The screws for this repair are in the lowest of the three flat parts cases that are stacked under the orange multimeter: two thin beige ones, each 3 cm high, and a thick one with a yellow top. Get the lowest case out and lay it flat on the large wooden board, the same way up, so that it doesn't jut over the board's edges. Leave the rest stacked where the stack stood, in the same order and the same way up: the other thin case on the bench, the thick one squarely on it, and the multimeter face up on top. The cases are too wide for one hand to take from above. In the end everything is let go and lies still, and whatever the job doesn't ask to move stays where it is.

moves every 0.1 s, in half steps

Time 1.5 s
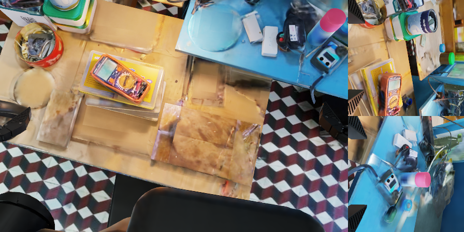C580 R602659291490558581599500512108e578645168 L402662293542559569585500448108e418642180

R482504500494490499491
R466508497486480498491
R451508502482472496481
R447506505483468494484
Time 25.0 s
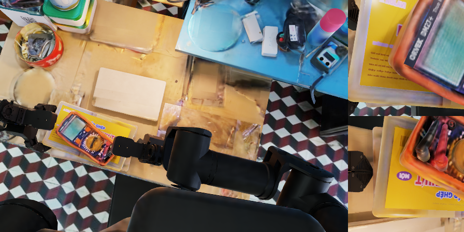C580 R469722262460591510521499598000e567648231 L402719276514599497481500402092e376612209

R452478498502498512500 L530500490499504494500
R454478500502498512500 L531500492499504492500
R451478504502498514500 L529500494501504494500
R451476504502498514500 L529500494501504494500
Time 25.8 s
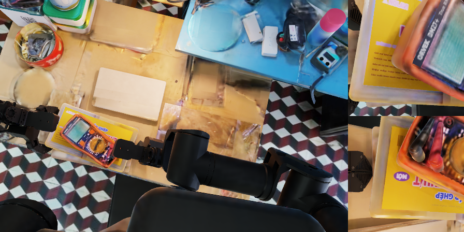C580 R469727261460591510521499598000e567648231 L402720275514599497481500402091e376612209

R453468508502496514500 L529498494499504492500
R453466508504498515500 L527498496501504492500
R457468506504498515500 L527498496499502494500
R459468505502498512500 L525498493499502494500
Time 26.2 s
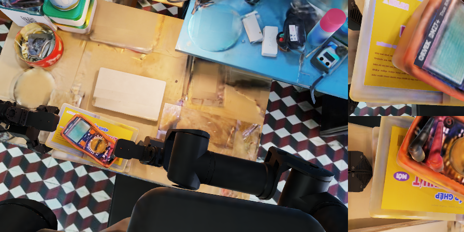C580 R468728261459591510521499598000e568648231 L402720275514599497481500402091e377613209

R461470503502498512500 L525498493499504494500
R463472503503498510500 L525498495501504494500
R466474501501500510500 L523498495501502494500
R469476502501500510500 L521500495499502494500
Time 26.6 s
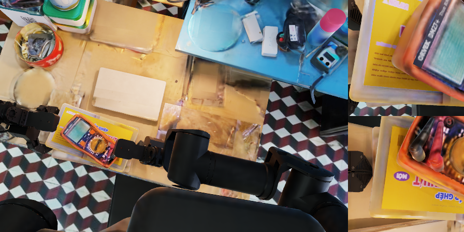C580 R468728261459591510521499598000e568648231 L402720275514599497481500402091e377613209

R471476502501498508500e499496510 L521498495499502494500
R474478501501498508500e498494512 L521498495
R471478502501498508500 L521498495
R471478504501500508500 L519498496
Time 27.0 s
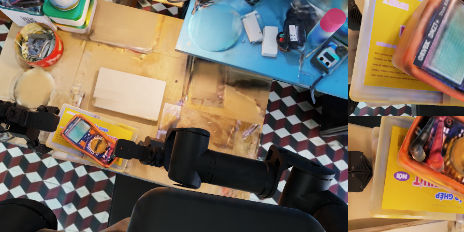C580 R469728261459591509521499598000e568647232 L402721275514599497481500402091e377613209

R471478502501500508500 L519498496
R471478502501500508500 L519498496
R471478504501498508500 L519498496
R471478504501498508500 L519498496
R471478502503498508500 L519498496
R471478502503500508500 L519498496
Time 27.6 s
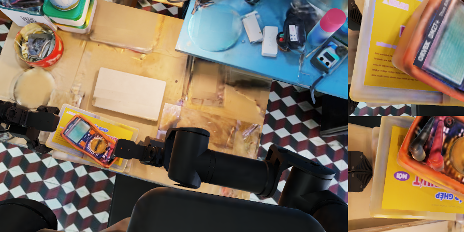C580 R469728261459591509521499598000e568647233 L402721275514599497481500402091e377613209

R471478502501500508500 L519498496
R471478502501500508500 L519498496
R471478504501498508500 L519498496
R471478504501498508500 L519498496
R471478502501498508500 L519498496
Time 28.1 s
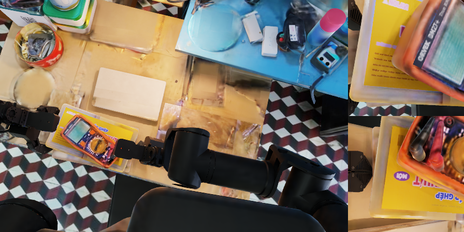C580 R469728261459591509520499598000e568647233 L402721275514599497481500402091e377613209

R471478502501500508500 L519498496
R471478502501500508500 L519498496
R473480502501500508500 L519502496
R477482503501500508500 L516506498
R486488502501500506500 L512502502500502498500
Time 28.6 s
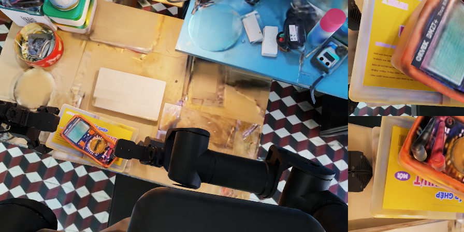C580 R469728261459591510521499598000e568647232 L402722275514599497481499402091e377613210

R494492501499500504500 L506498503
R502494500 L499494506502502498500
R510498499500500500500 L493492507
R514486502 L489482509
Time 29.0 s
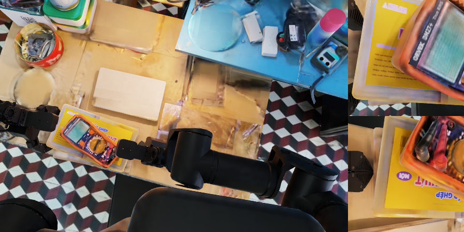C580 R469727261459591509521499598000e570647232 L402720276515599497480500402091e376612210

R516474502 L486474512
R516464514 L491472525
R519464521500502498500 L493474533
R519472525 L495480536500498502495
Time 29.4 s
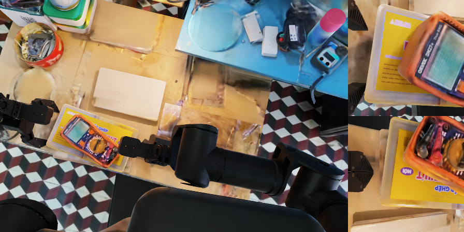C580 R473721262460591509521499598000e572646234 L401715280515599497480500402091e376611212

R515476524e513484526 L495486534500498502495
R517482522e515482526 L498490528
R518484531 L498494528
R515488526500500498500 L500494530
